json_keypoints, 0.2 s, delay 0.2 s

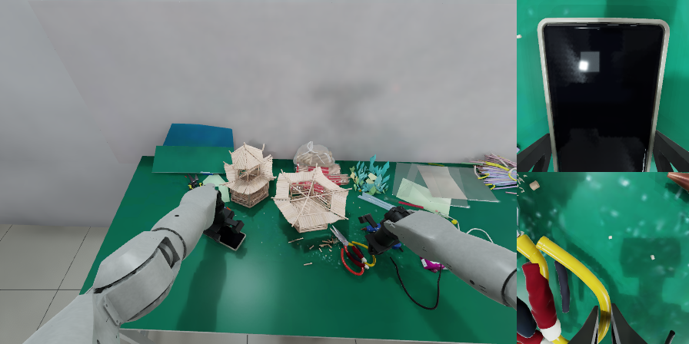R 591 -357 39, 0 10 -100, 39 -92 -9, 10. L 677 202 30, -7 -11 -99, -88 47 1, 79. Base. Camera 159 59 923, 69 0 -73, 0 -100 0
{"right": {"points": [590.5, -368.5, 158.9, 584.7, -343.0, 40.8, 596.4, -371.0, 38.1]}, "left": {"points": [685.3, 215.1, 149.0, 633.6, 225.1, 30.4, 720.7, 178.4, 29.7]}, "base": [0.0, 0.0, 0.000]}

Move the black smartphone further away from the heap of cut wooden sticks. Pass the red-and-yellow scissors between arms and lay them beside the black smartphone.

{"right": {"points": [593.2, -369.8, 167.0, 590.2, -349.5, 48.3, 597.9, -367.9, 46.7]}, "left": {"points": [685.7, 210.5, 149.8, 651.9, 210.6, 31.0, 703.4, 182.8, 30.8]}, "base": [-0.2, 0.0, 0.000]}
